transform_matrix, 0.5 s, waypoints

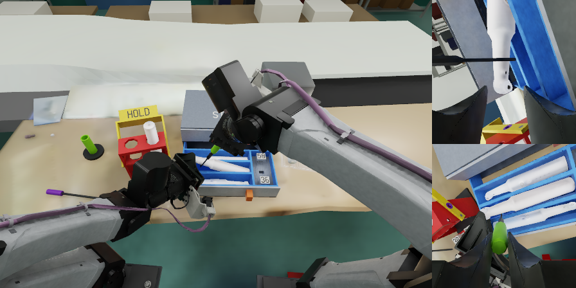R 282 -4 212, 65 13 -75, -26 -88 -39, 17. L 291 81 101, 72 -52 -45, -28 37 -89, 42. Camera -69 -6 628, 64 3 -77, 7 -100 2
right matrix: 0.711 -0.262 0.652 0.282 -0.448 -0.884 0.133 -0.004 0.542 -0.387 -0.746 0.212; gripper: 0.017
left matrix: -0.631 -0.278 0.724 0.291 -0.766 0.371 -0.525 0.081 -0.123 -0.886 -0.447 0.101; gripper: 0.042

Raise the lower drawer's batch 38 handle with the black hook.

right matrix: 0.712 -0.257 0.654 0.281 -0.448 -0.883 0.141 -0.004 0.541 -0.393 -0.744 0.212; gripper: 0.000
left matrix: -0.627 -0.273 0.729 0.301 -0.770 0.359 -0.528 0.073 -0.118 -0.893 -0.435 0.104; gripper: 0.043
